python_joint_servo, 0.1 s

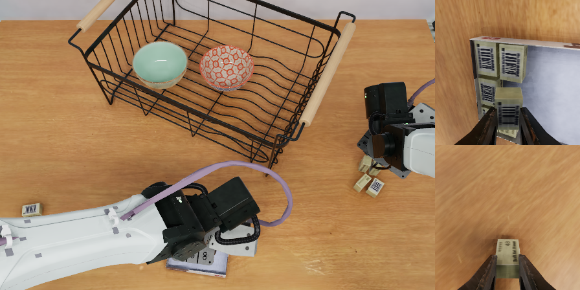R joints 4 99 51 -16 29 42, 372 -361 41, 41 -46 -79, -72 -70 4, 19. L joints -61 100 62 -37 -16 39, 213 18 47, 35 -7 -94, -93 12 -35, 19. Camera 0 -9 721, 49 0 -87, 0 -100 0
right.servo_j([0.076, 1.730, 0.896, -0.286, 0.509, 0.739])
right.gripper.move(0.019)
left.servo_j([-1.059, 1.754, 1.076, -0.648, -0.273, 0.676])
left.gripper.move(0.019)

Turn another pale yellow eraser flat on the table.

right.servo_j([0.095, 1.750, 0.872, -0.207, 0.564, 0.766])
right.gripper.move(0.012)
left.gripper.move(0.012)
